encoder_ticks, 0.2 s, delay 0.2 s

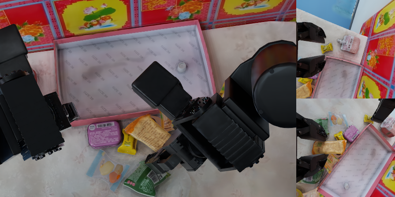R joints -47 -26 56 -97 -96 72 -52, 418 -15 20, 29 24 -93, 65 -76 0, 37. L joints -79 50 -99 -109 139 4 70, 471 185 65, 32 10 -94, 29 -96 0, 39. Camera 171 57 790, 41 -7 -91, -16 -99 0
1511,1752,2689,940,953,2868,1462,37,1154,2622,923,805,3632,2089,2849,39

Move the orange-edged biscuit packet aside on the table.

1462,1738,2682,919,794,2876,1347,31,1154,2622,923,805,3632,2089,2849,38
